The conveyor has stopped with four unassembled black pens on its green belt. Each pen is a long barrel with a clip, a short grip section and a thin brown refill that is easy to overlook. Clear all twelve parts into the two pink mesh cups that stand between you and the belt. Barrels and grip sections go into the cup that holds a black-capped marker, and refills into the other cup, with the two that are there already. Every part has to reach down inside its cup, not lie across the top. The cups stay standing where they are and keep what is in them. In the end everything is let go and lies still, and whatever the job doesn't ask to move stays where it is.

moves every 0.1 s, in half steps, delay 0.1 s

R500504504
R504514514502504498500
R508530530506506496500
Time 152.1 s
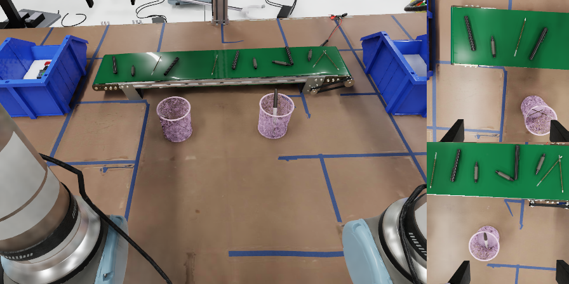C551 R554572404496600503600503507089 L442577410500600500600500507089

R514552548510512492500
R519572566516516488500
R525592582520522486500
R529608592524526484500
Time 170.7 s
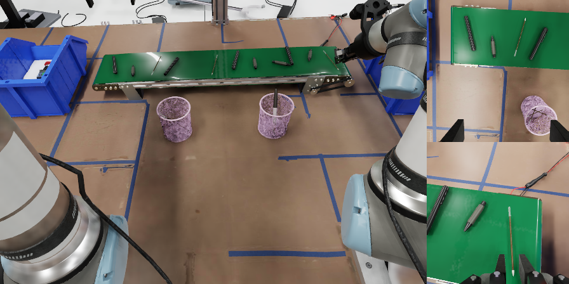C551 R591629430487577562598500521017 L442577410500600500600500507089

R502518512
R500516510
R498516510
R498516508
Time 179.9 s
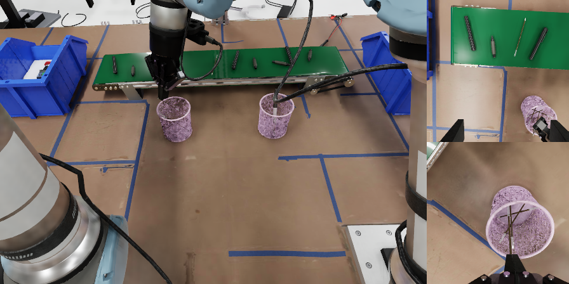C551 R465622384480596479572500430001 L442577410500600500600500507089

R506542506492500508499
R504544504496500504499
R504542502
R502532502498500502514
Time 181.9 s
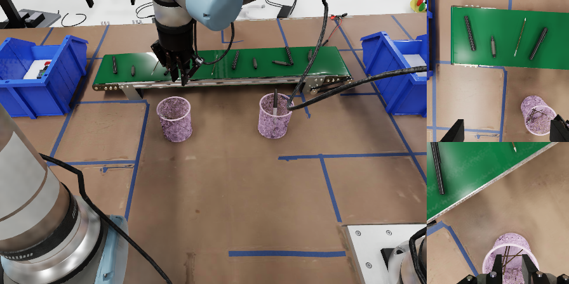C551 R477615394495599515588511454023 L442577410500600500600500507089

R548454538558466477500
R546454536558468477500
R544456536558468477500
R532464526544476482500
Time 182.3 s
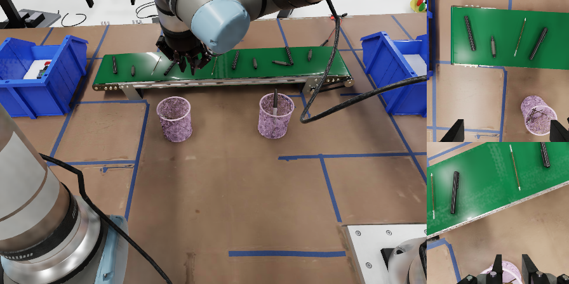C551 R483611398500593537595512470023 L442577410500600500600500507089

R522474516530484488500
R512482508516490492500
R506488504508496496500
R504492502
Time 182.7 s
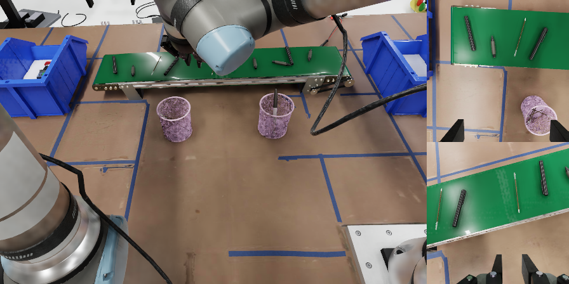C551 R486608401502586550597509480023 L442577410500600500600500507089

R502494500
R500494500
hold
hold
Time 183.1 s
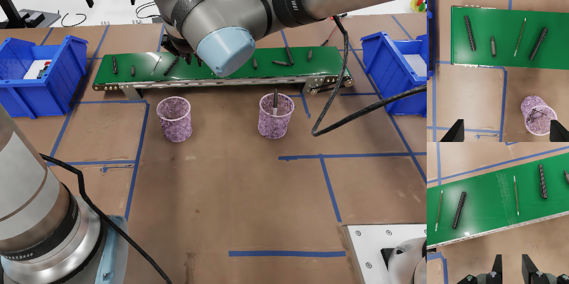C551 R486607401503586552598509480023 L442577410500600500600500507089

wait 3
R502504506
R510514520502498502500
R524530540506494500500
R545548566510492500500
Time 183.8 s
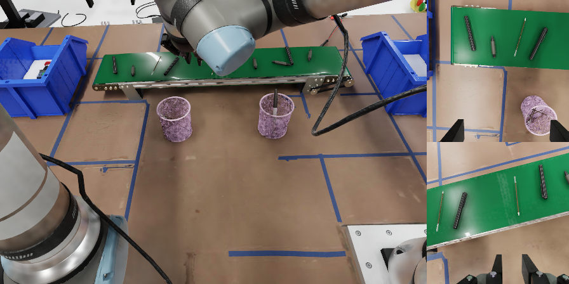C551 R486607402502585552598509480023 L442577410500600500600500507089

R565566585514488498500
R585578601518486498500
R605584611522484496500
R623586613524484494500
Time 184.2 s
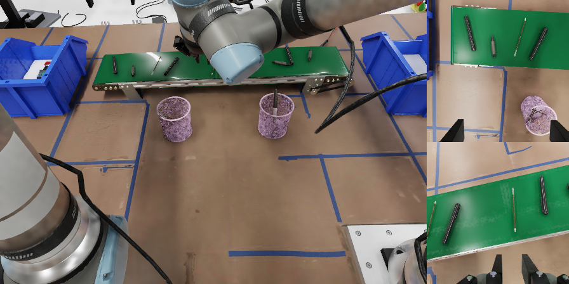C551 R493613411500582557598510485023 L442577410500600500600500507089

R637582609528484490500
R647576597528484488500
R651568585530486486500
R647558569528488484500
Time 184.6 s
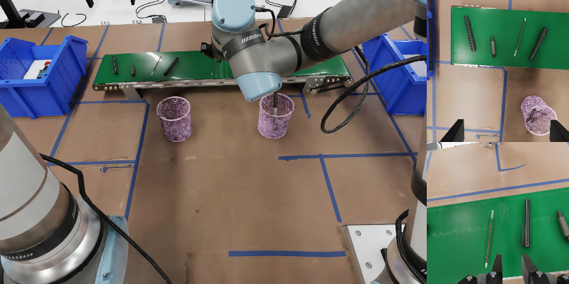C551 R508622425498576565599509493023 L442577410500600500600500507089

R633548553526490484500
R612536537522492486500
R586526523516494488500
R556518513510496492500
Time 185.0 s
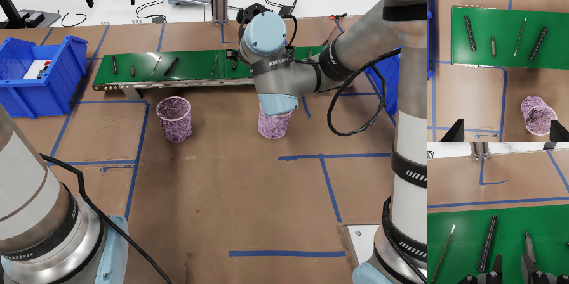C551 R524628432499568573600503498023 L442577410500600500600500507089

R534512506504498494500
R520510502
R510508500
R506506500
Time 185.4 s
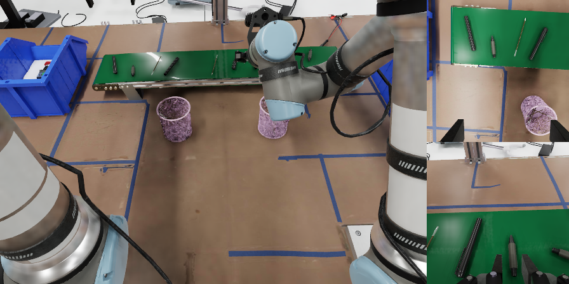C551 R529629433500566575600500500023 L442577410500600500600500507089

R504506500
R504506498
R502504498
hold
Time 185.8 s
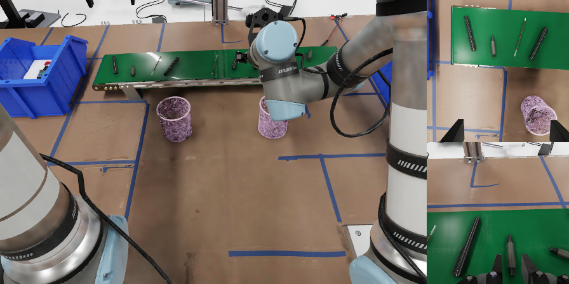C551 R529630433500566575600500500023 L442577410500600500600500507089

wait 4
R500510506
R500520512502498500500
R500524516
R500526518
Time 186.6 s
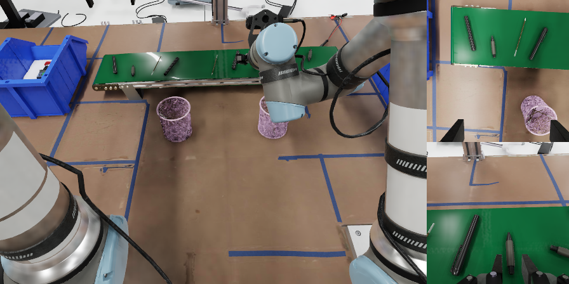C551 R530631434500566575600500500023 L442577410500600500600500507089

R500528518
R500520512
R500514510
R500506506500498500477
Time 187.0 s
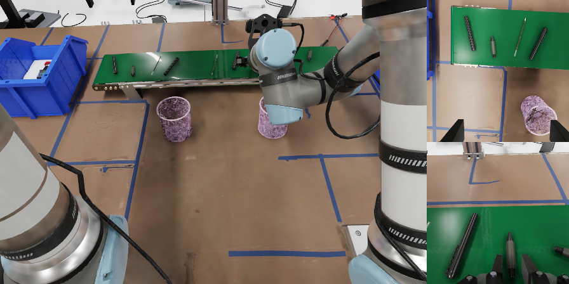C551 R530634435500566576600500500023 L442577410500600500600500507089

R498502504500498500477
R498500502500500500477
R498500502
R500486502500500500488
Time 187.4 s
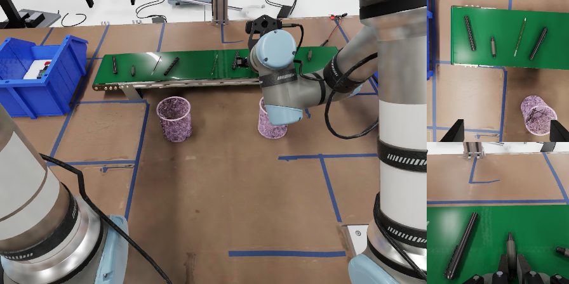C551 R530635436500566576600500501011 L442577410500600500600500507089

R500472500500500500491
R502452486484494498491
R502434474468490496491
R505426444454484494491
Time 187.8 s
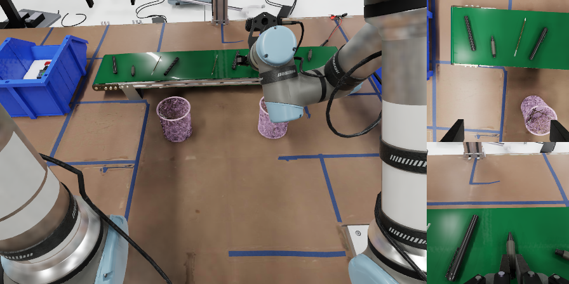C551 R530632435500567574600499501010 L442577410500600500600500507089

R509422420444482493491
R511422402440480493491
R513424392436478493491
R515428390436478493491
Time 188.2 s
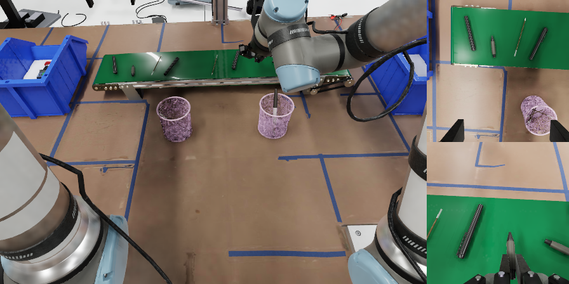C551 R530624428497582558600497509010 L442577410500600500600500507089

R515432392436478491491
R511448418450484492491
R507464444466488496491
R504476466482494498491
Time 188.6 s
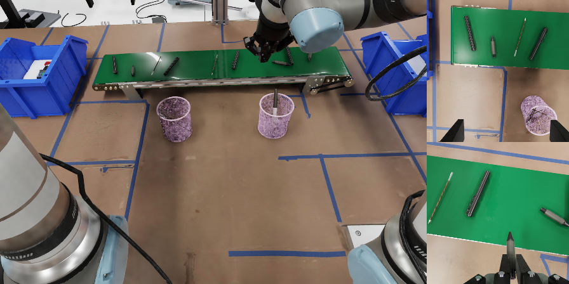C551 R532617416496594535598497518010 L442577410500600500600500507089

R502486482490496500491
R502492492
R502494496
R500496498
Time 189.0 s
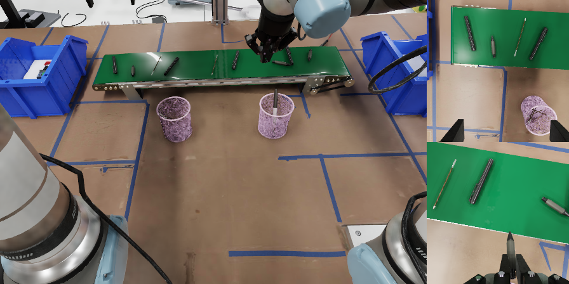C551 R532615413496596529598498520010 L442577410500600500600500507089

hold
hold
R504504462494498498491
R515512376478492496491
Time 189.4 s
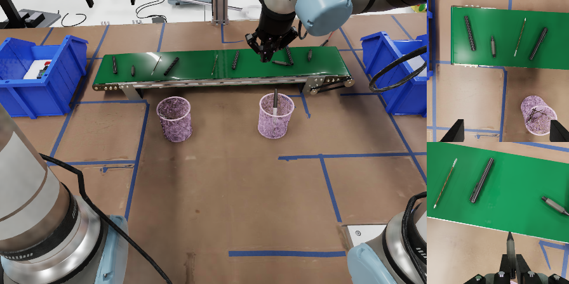C551 R532614413496596528598498521010 L442577410500600500600500507089

R526522288460488492491
R530524264456486492491
R524520308464488494491
R517514370476492496491
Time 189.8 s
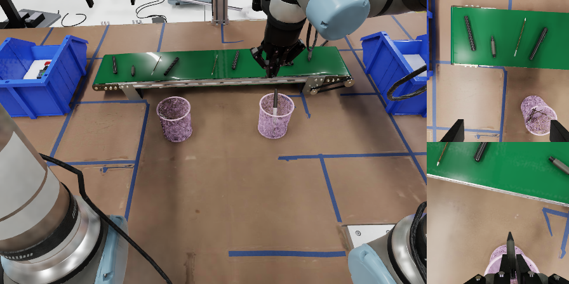C551 R535616394497599516597499525010 L442577410500600500600500507089

R509510426486496498491
R504508462494498500491
R502506482
R500504490
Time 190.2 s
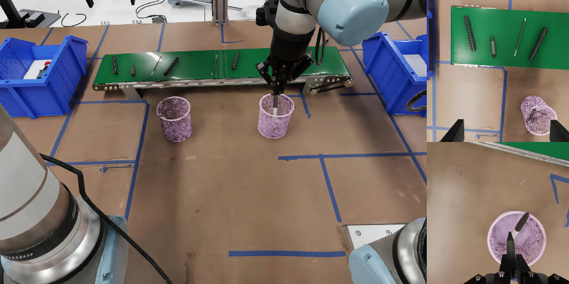C551 R536617382498600509596500527010 L442577410500600500600500507089

R500504496
hold
hold
hold
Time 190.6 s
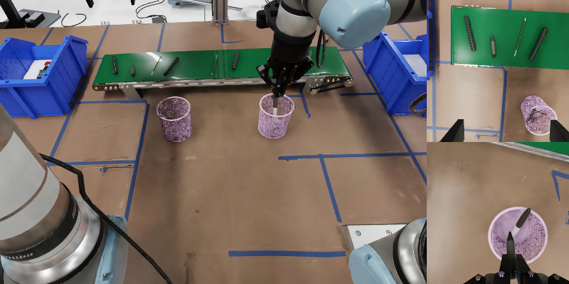C551 R536617380497600508596500527010 L442577410500600500600500507089

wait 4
R500510502496500498491
R500522502492500496491
R502534502488500496491
R502536502488500496491
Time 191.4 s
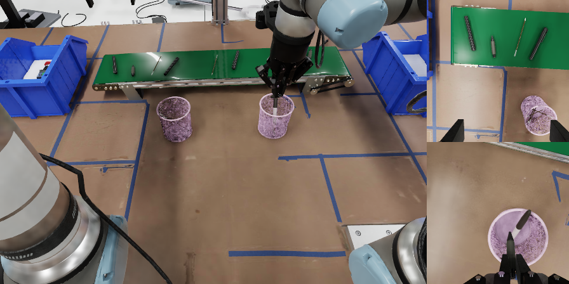C551 R536619381498600507596500527010 L442577410500600500600500507089

R500540502484500496491
R500540504480500494491
R500544506476500494491
R500538506478500494491
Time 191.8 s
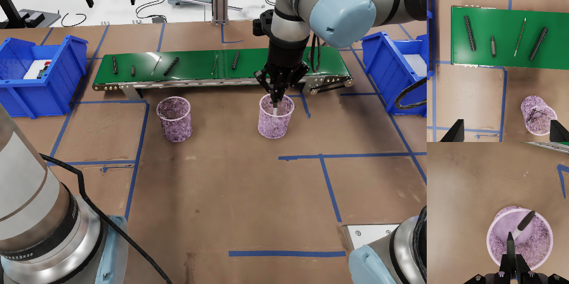C551 R536623381500600501596500527010 L442577410500600500600500507089

R500540506478500494491
R500540506478500494491
R500544506478500494491
R500536504482500494491
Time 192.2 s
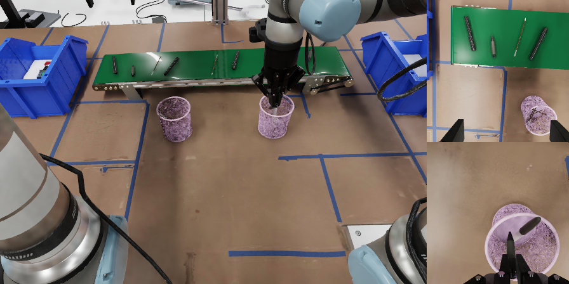C551 R536628382502600492596500528010 L442577410500600500600500507089

R500538502488500496491
R500540500492500498491
R500534500
R500526500498500500514
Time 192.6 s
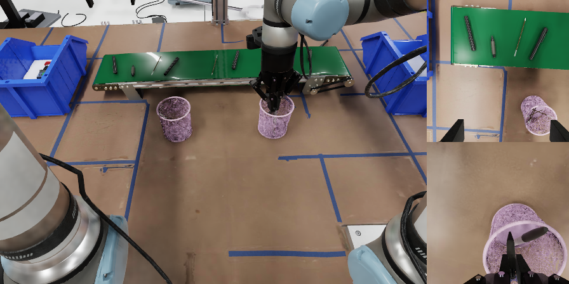C551 R536633383504599486596500528010 L442577410500600500600500507089

R502518498498500500507
R502510498498500500507
R502504498500500500507
R502458498
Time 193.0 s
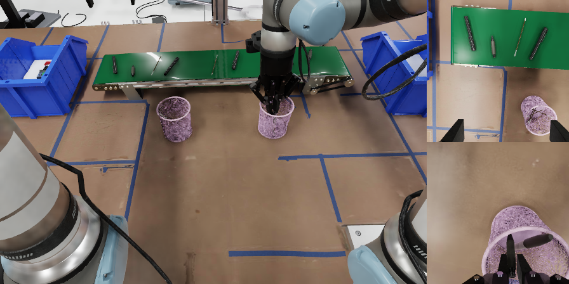C551 R536635383504599485596500528016 L442577410500600500600500507089

R502414498
R506402506514508500506
R510402516530516500506
R518418532544524500506
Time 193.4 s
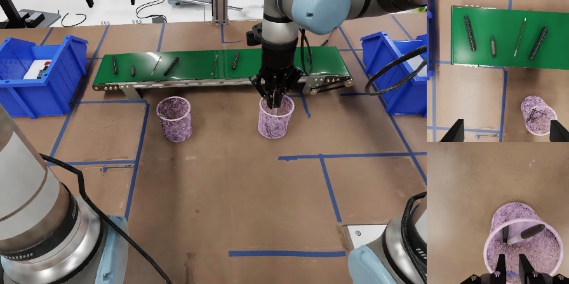C551 R536627383504599488596499526017 L442577410500600500600500507089

R526432544552528500506
R530442550558532499500
R533448554560532499500
R526462542546526500500
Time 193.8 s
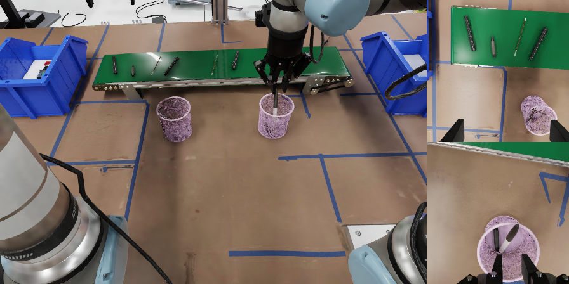C551 R539620388504600506599495516023 L442577410500600500600500507089

R518474528532518500500
R510484514518510500500
R506490506510504500500
R504494502
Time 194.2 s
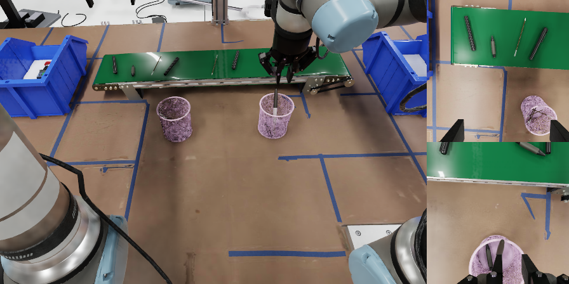C551 R541616392505598521600493506023 L442577410500600500600500507089

R502496500
hold
hold
hold
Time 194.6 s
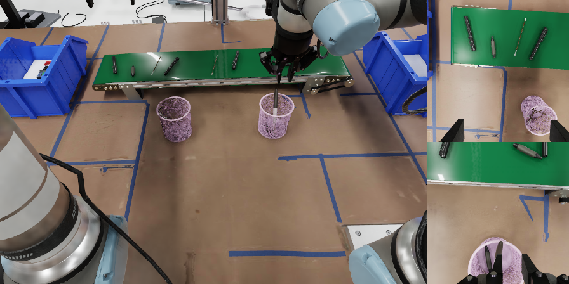C551 R542616392506597523600493506023 L442577410500600500600500507089

R500502504
R504506520504502500500
R508514544510506500500
R517522572516510500500
R527530598524514500500
R537536620530516500500
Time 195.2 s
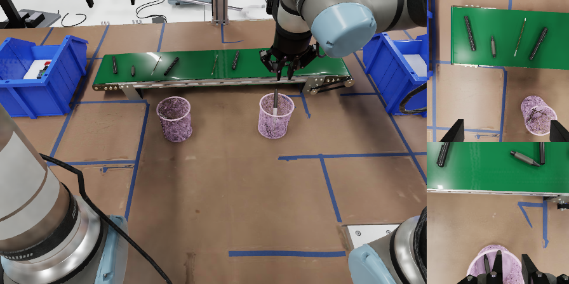C551 R542617397506596527600493504023 L442577410500600500600500507089

R549540636536518500500
R559542643540522500500
R569544647544524500500
R579544643546526500500
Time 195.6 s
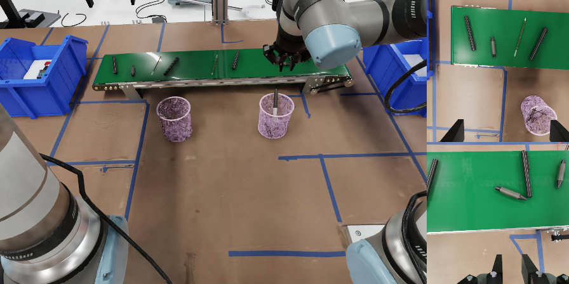C551 R547621412508591540600493495023 L442577410500600500600500507089

R587542635548526500500
R593540621548526500500
R595536605546526500500
R593532589544524500500
